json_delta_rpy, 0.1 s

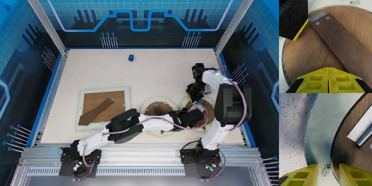R 320 -306 33, -2 0 -100, -94 -33 1, 25. L 223 -300 32, 54 -58 -61, -74 -67 -2, 0. Camera -108 4 844, 50 0 -87, 0 -100 0

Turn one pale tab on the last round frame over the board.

{"right": {"position": {"x": -0.7, "y": -0.9, "z": 0.0}, "rotation": {"roll": -0.1, "pitch": 0.2, "yaw": 0.1}, "grip": 0.08}}
